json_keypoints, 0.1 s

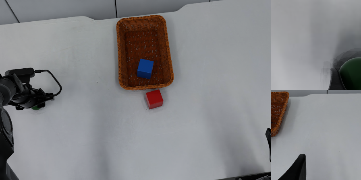R 112 -315 294, 89 -2 -46, -2 -100 0, 100. L 384 356 26, 16 -1 -99, -3 -100 0, 43. Camera 0 68 923, 39 -6 -92, -15 -99 0
{"right": {"points": [5.9, -313.1, 349.8, 113.3, -255.0, 294.1, 111.1, -374.8, 294.0]}, "left": {"points": [365.8, 356.7, 144.5, 383.4, 324.3, 26.1, 385.5, 386.8, 25.8]}}

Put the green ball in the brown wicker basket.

{"right": {"points": [6.0, -313.1, 349.8, 113.3, -255.1, 294.2, 111.2, -374.9, 294.1]}, "left": {"points": [367.5, 352.0, 162.4, 385.7, 341.0, 43.9, 386.4, 361.0, 43.8]}}
